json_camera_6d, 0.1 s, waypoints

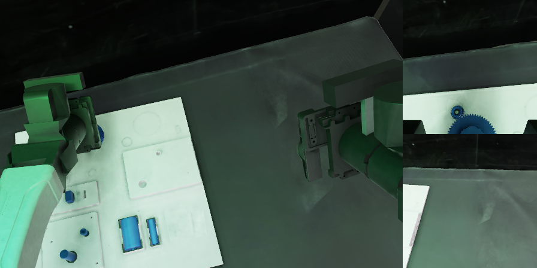R 186 17 563, -23 -37 90, 95 -30 12, 73. L -237 5 760, -9 -31 95, 99 -14 5, 30. Camera 757, -2 -42 -91
{"right": {"position": [0.186, 0.017, 0.563], "rotation": [-0.226, -0.880, -0.419, 0.946, -0.301, 0.122], "gripper": 0.073}, "left": {"position": [-0.237, 0.005, 0.760], "rotation": [-0.119, -0.940, -0.319, 0.989, -0.142, 0.049], "gripper": 0.030}}

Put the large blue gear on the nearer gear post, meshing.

{"right": {"position": [0.186, 0.017, 0.563], "rotation": [-0.228, -0.880, -0.417, 0.945, -0.303, 0.122], "gripper": 0.073}, "left": {"position": [-0.254, 0.016, 0.753], "rotation": [-0.122, -0.930, -0.347, 0.988, -0.147, 0.048], "gripper": 0.000}}
